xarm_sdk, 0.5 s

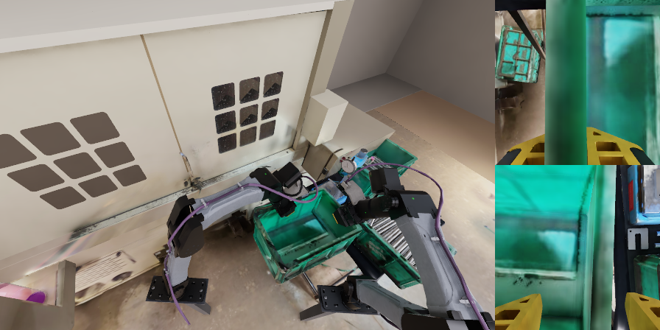R 220 -265 243, 36 27 -89, 50 -86 -6, 55. L 253 -83 193, 13 -44 -89, -89 -45 9, 8. Camera -123 56 858, 66 3 -75, 5 -100 1
right.set_servo_cartesian([220.2, -265.2, 243.1, -176.4, -26.4, 28.7])
right.set_gripper_position(507)
left.set_servo_cartesian([252.5, -83.3, 192.5, 174.0, -26.5, -60.5])
left.set_gripper_position(73)

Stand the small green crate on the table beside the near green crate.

right.set_servo_cartesian([248.0, -261.7, 187.0, -178.0, -26.8, 26.0])
right.set_gripper_position(399)
left.set_servo_cartesian([252.5, -82.4, 191.9, 174.1, -26.3, -60.7])
left.set_gripper_position(0)
